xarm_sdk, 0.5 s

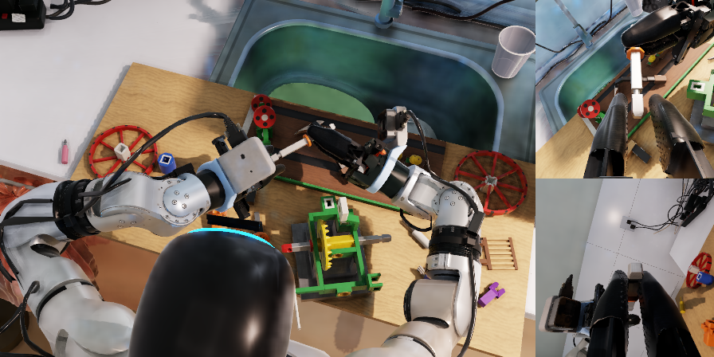R 344 -46 188, 29 92 27, 32 17 -93, 9. L 297 10 183, 71 -58 -41, -71 -61 -36, 19. Camera -90 -50 860, 47 8 -88, 16 -99 0
right.set_servo_cartesian([344.4, -45.5, 188.2, -74.1, -14.4, -21.3])
right.set_gripper_position(94)
left.set_servo_cartesian([297.0, 10.2, 183.3, -138.4, -57.2, -85.8])
left.set_gripper_position(204)

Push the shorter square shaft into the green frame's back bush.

right.set_servo_cartesian([347.2, -96.8, 210.6, -74.5, -17.6, -23.3])
right.set_gripper_position(0)
left.set_servo_cartesian([255.0, 31.7, 196.3, -135.1, -43.8, -99.7])
left.set_gripper_position(207)
